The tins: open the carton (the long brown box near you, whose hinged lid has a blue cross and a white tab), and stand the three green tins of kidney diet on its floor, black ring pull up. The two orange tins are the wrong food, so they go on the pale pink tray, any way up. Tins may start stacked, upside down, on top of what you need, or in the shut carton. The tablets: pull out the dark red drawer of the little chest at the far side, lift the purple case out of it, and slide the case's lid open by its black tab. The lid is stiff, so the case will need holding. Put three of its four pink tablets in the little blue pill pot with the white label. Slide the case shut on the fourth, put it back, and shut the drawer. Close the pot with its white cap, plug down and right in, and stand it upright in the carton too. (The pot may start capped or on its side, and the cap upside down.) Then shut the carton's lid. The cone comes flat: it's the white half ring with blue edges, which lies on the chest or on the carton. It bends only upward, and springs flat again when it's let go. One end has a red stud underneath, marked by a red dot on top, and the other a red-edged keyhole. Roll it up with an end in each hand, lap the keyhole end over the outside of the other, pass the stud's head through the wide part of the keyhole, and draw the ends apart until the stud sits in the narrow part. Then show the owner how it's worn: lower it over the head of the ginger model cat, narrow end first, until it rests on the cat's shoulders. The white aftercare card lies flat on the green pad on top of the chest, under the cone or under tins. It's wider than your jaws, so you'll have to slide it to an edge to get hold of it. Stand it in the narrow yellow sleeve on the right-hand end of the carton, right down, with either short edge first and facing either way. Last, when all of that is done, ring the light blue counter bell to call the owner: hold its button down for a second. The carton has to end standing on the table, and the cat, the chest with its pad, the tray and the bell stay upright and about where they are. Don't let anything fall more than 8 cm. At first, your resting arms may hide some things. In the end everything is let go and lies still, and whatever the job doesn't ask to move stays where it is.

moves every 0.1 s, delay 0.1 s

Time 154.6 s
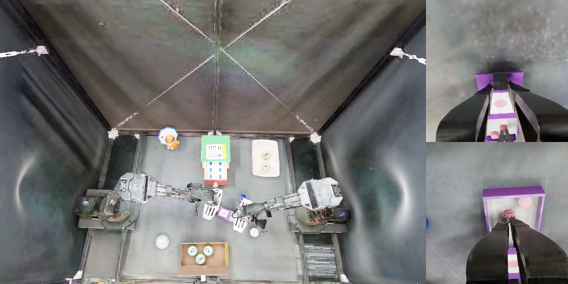C564 R536812298495600502463500407000 L510808306515599494536500593014

R491479498499499504519
R491480493499498504519
R496494495500499502514
R500504496500499500500
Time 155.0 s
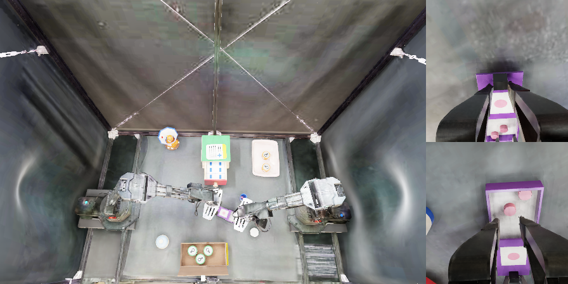C564 R537810298494600502463500407018 L510808306515599494536500593014

R499504497
R500502497
R498499497
R499498497
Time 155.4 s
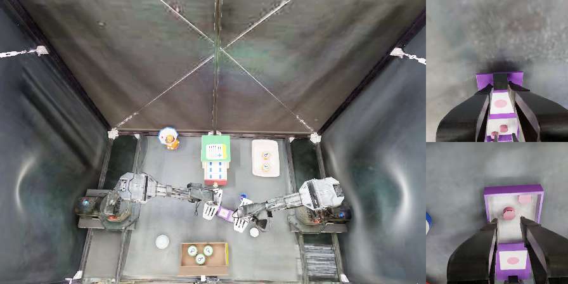C564 R537811298495600502463500407019 L510808306515599494536500593014

R499498497
R498497497
R499498497
R498497497
R498497498
R498498500
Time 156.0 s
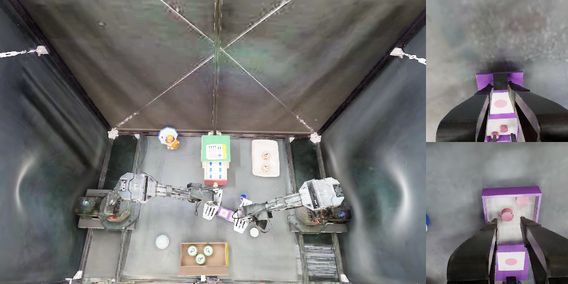C564 R537811297495600502464500407019 L510808306515599494536500593014

R499498500
R498498500
R498499500
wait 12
R501505501500500499500
R505512501
R504512501
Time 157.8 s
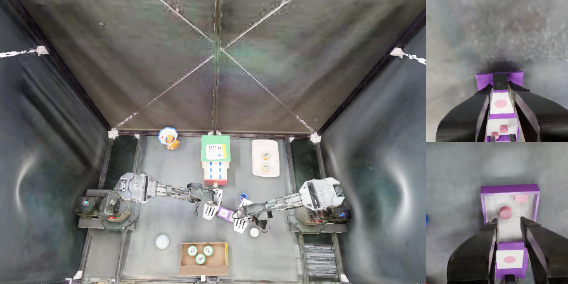C564 R536811297494600502464500407019 L510808306515599494536500593014

R504509501500501499500
R506507501
R507507501
R508507501
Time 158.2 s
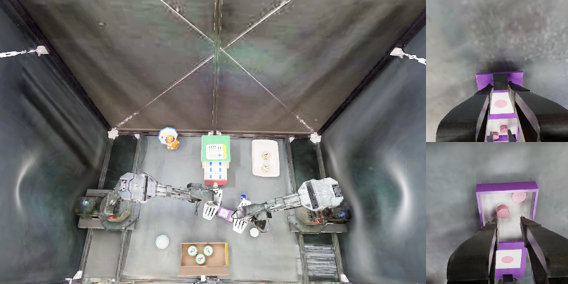C564 R535812297492600502464499407019 L510808306515599494536500593014

R508507501
R509507501
R507505501
R504503500
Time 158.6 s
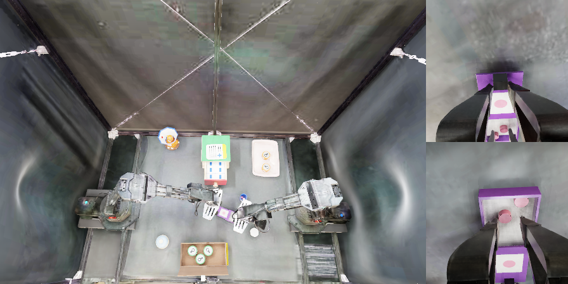C564 R536813297493600502464499407019 L510808306515599494536500593014

R502502500
hold
hold
hold
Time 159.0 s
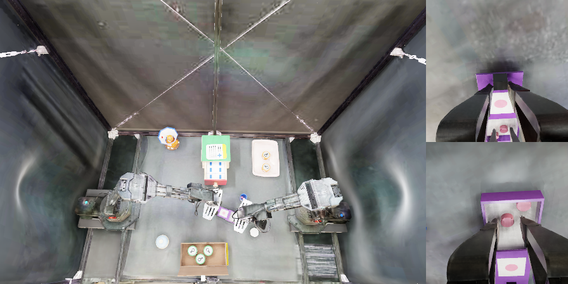C564 R537813297494600502464500407019 L510808306515599494536500593014

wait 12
R500500500500500500490
R499500500500499501490
R501501500500500500495
R500500500
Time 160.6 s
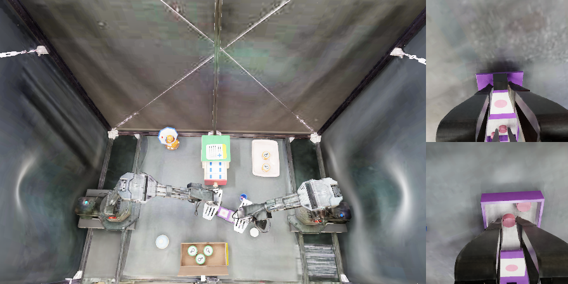C564 R537813297494600502464500407012 L510808306515599494536500593014

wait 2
R498488504500501501500
R497475508500503501500
R500464522500507502500
R502459535500511503500
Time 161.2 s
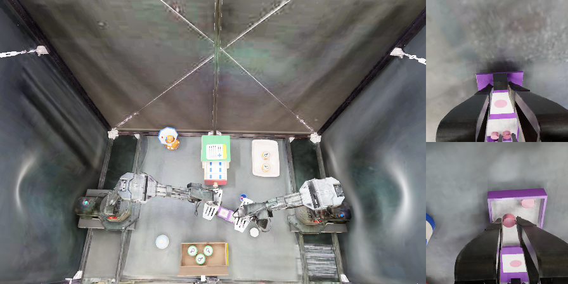C564 R538810299496600502462500408012 L510808306515599494536500593014

R509471546500514502500
R514484552500516501500
R515494545500514500500
R511497535500511500500
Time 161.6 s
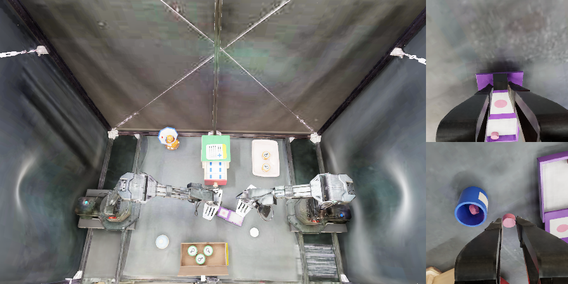C564 R542802315495600503446500416012 L510808306515599494536500593014

R507504519500506499500
R505510510499503498500
R502509502500500500500
R498505498500499502500
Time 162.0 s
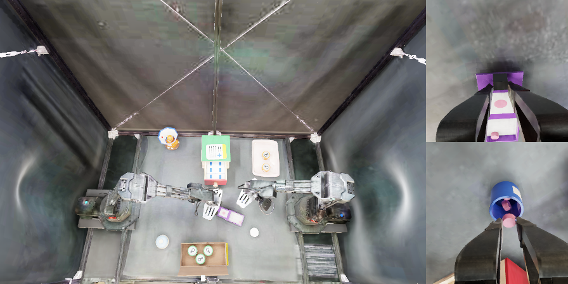C564 R545804322497600503439501421012 L510808306515599494536500593014

R497502498
R498501498
R498500498
R498499498
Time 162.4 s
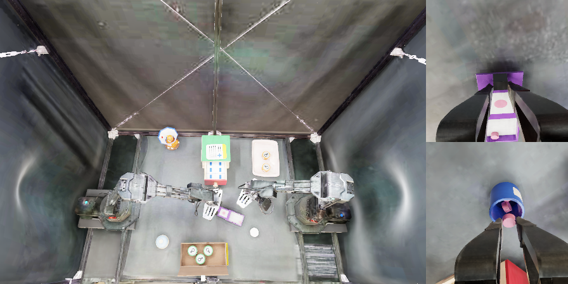C564 R544805322495600503439500421012 L510808306515599494536500593014

hold
R499499498
R499499498
hold
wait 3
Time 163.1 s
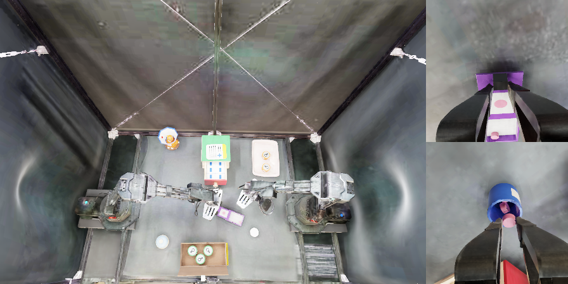C564 R544805322495600503440500420012 L510808306515599494536500593014

hold
R499500501500500500508
R500500501500500500508
R499499501500500500506
hold
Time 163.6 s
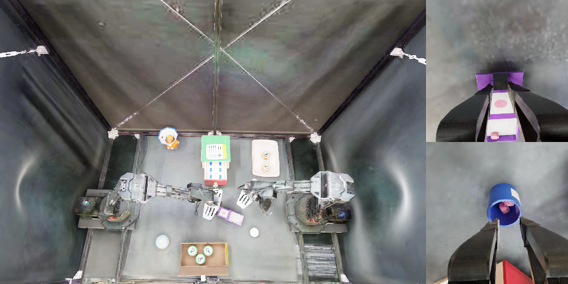C564 R544805322495600503440500420018 L510808306515599494536500593014

hold
hold
R491492488501495503540
R485485476502491505540
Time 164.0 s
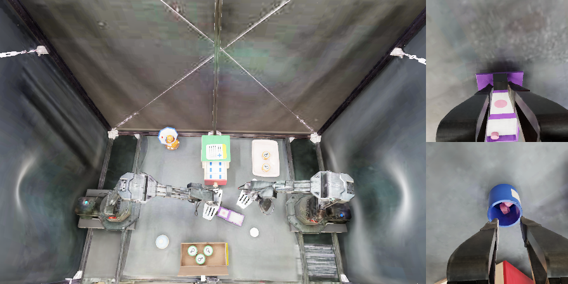C564 R544805321495600503440500420026 L510808306515599494536500593014

R482490455502484504538
R482498442501480503519
R486509445501483502507
R487516454501488502500
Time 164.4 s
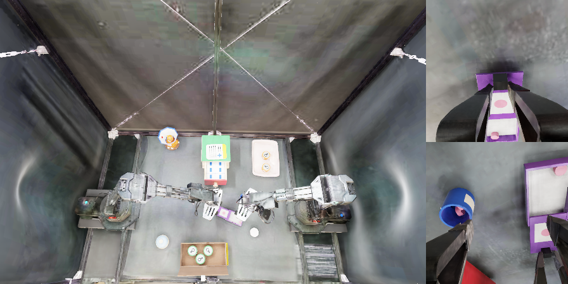C564 R539803306491600503457499410070 L510808306515599494536500593014

R494521473501494500500
R499522484
R500521495
R502522499
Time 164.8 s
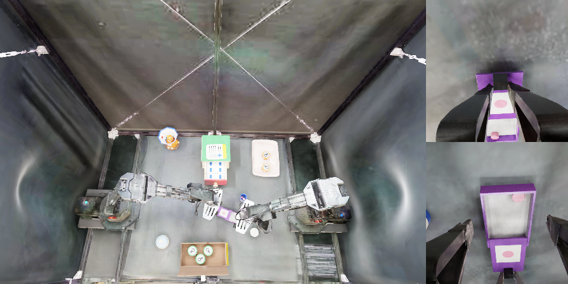C564 R537809296490599503464499407070 L510808306515599494536500593014

R504516501
R505509501
R505504501
R506503501
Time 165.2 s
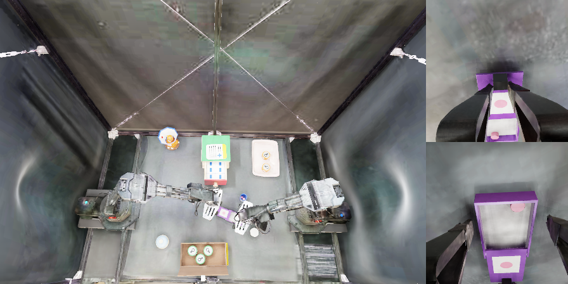C564 R536813296490599503465499406070 L510808306515599494536500593014

R506504501
R505503501
R503502500
R503501500
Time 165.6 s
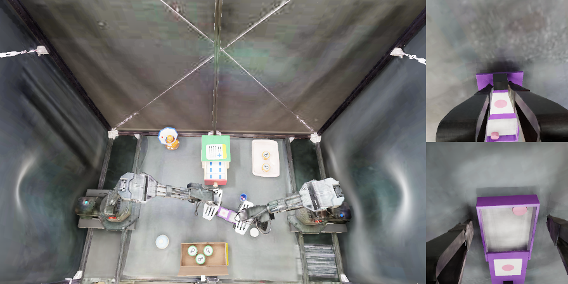C564 R537814296490599503464499407070 L510808306515599494536500593014

R502501500
hold
hold
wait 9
R500500500500501500468
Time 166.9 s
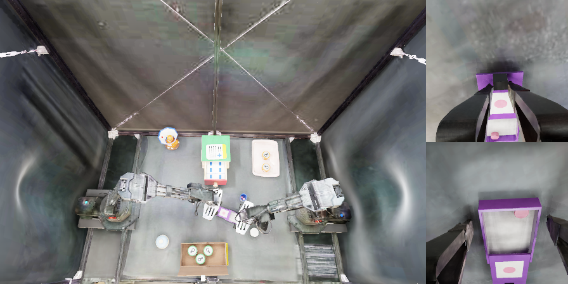C564 R538814296491600503464500407070 L510808306515599494536500593014

R500500500500500500468
R500500500500500500480
R500500500500500500487
R500500500500500500487
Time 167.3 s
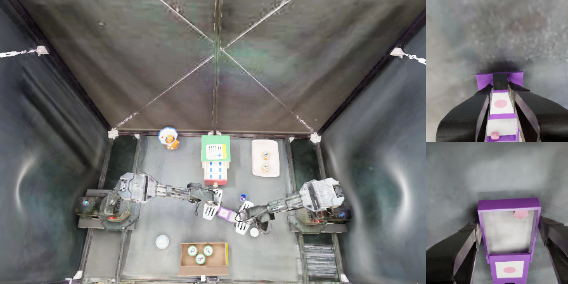C564 R538814296491600503464500407053 L510808306515599494536500593014

R500500500500500500487
L507501496
L515501492
L522501491
L525501490
L524501490
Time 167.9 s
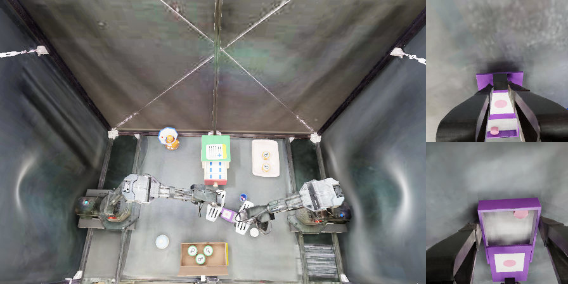C564 R538814296491600503464500407053 L515808304515599494536500593014

L524501490
L520501491
L518500492
L516500493
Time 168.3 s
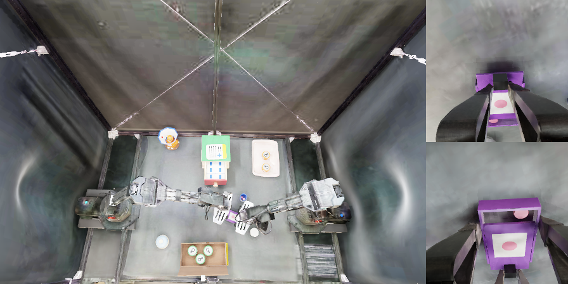C564 R538814296491600503464500407053 L523808301515599494536500593014

L514500493
L509501495
L505501496
L500501499
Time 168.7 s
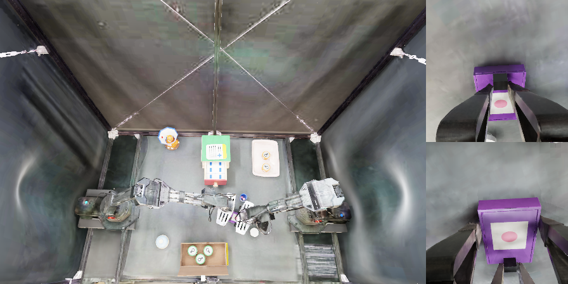C564 R538814296491600503463500407053 L526808300514599494536500593014

L496500502
L496500501
L497499500
L498500500
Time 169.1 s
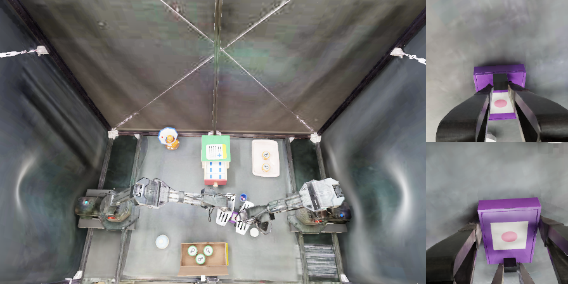C564 R538814296491600503463500407053 L526808300515599494536500593014

L498499500
L498499500
hold
L498499500
hold
L498499500500501500517
L498499500500500500517
L499499500500500500513
L501497500
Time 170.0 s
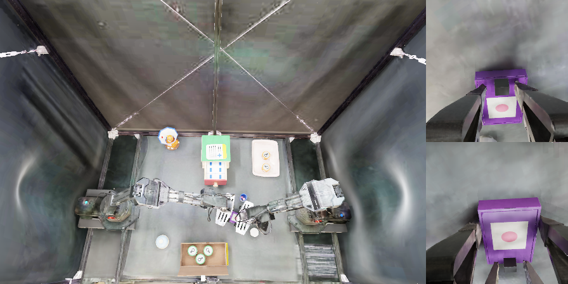C564 R538814296491600503464500407053 L525809300514599494536500593028

L501496499
L501497500
L501497500
L493484505
L486470508
L467461512
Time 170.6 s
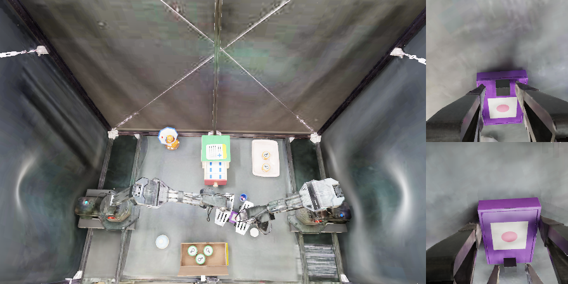C564 R538814296491600503464500407053 L523807300514599494537500593029

L450461516
R497486500 L436471512
R495472499500501501490 L430480508
R490457508499508502490 L426488504
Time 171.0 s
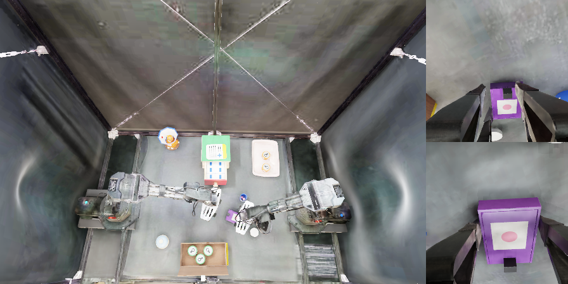C564 R538813296492600503463500407053 L505795304514599494536500593029

R487450516499516502490 L426490502
R482443528499527501490 L428492503500500501500
R478436536499534501490 L430493503
R473446547500538499490 L443496503
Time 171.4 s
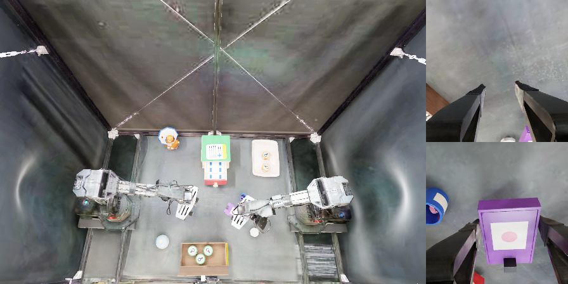C564 R534797302493600504444500417053 L479790304515599494537500593029

R468458554501540499490 L454499502
R464476563501540499490 L474502501
R462488567501538500490 L488504501
R461493569501536501490 L497504501
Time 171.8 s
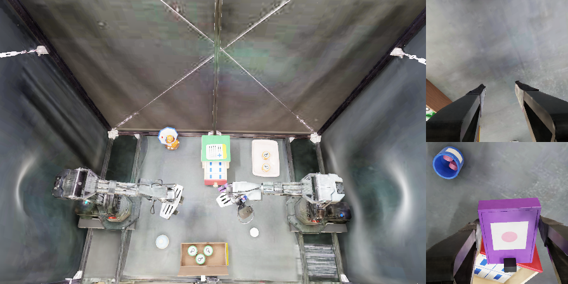C564 R523785319497600507412501453053 L466788304516599494537499593029

R461494568502535502490 L498502501500500501500
R469498557502529502490 L499502501
R474498546502523502490 L500503501
R485504524501513502490 L499505501
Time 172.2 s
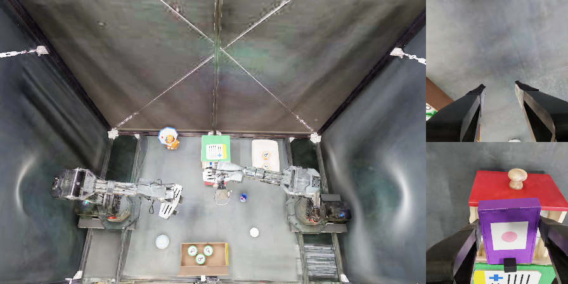C564 R511785340500600509400501492053 L465787304517598494537499593029

R493509508501506502490 L499506502
R497505501 L499506501
L499506501
L499505502
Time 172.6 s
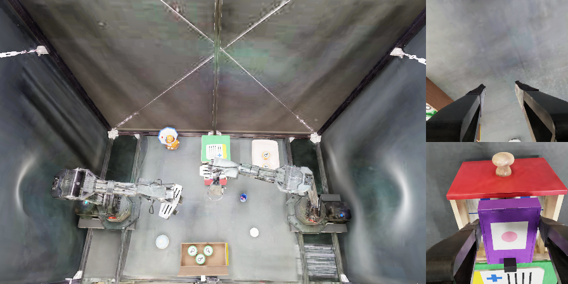C564 R508788344500600509400500500053 L465787304517598494537499593029

R500497499 L499504501
R501499499 L500502501
R500498499
R500498499
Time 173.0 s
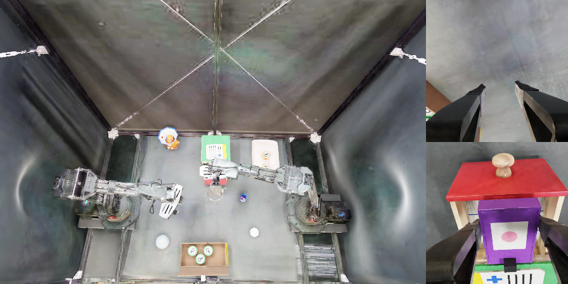C564 R508788344500600509400500500053 L465788304516599494537500593029

R500497500
R500497501
R500497500
R500497501
R500497500
R500498500
R500496501
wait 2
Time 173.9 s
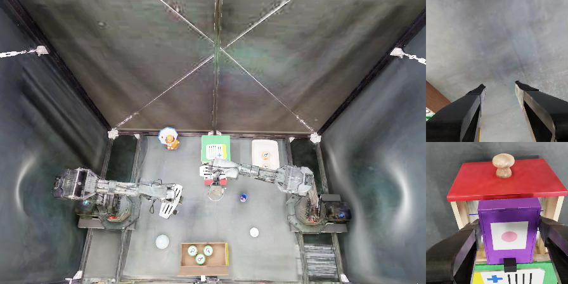C564 R508788344500600510400500500053 L465788304515599494537500593029

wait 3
R502501504
R502502509
R503504511
R503505510
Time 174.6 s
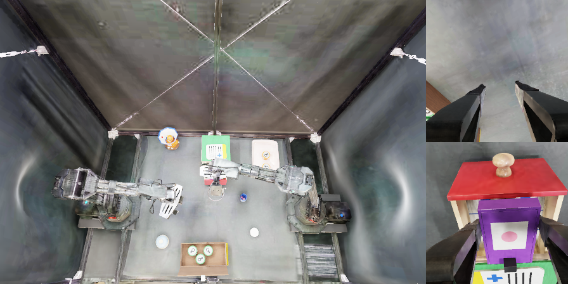C564 R509788345499600510400499500053 L465788304515599494537500593029

R502509507
R502511504
R502516502
R502519502
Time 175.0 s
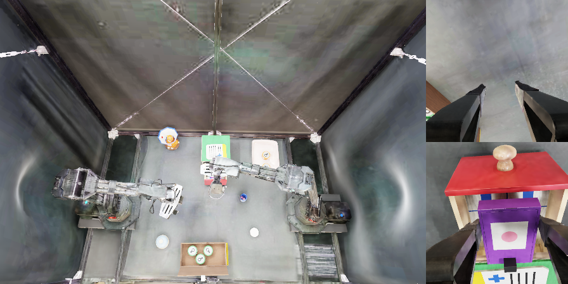C564 R509790346498600510400498500053 L465788304515599494537500593029

R501522501
R500525499
R501521499
R501513500
